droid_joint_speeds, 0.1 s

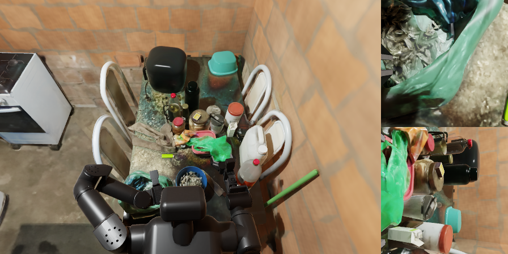R joints 19 -9 -3 -135 -10 38 3, 468 -227 227, 96 13 -24, 14 -99 0, 107. L joints -87 44 -137 -142 133 -37 72, 275 143 103, 27 8 -96, 24 -97 -1, 14. Camera -83 -6 1379, 54 -3 -84, -3 -100 2

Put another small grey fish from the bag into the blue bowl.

[0.00, 0.00, 0.00, 0.00, 0.00, 0.00, 0.00, 0.00, 0.08, -0.12, -0.02, 0.13, 0.05, 0.02, 0.04, 0.86]
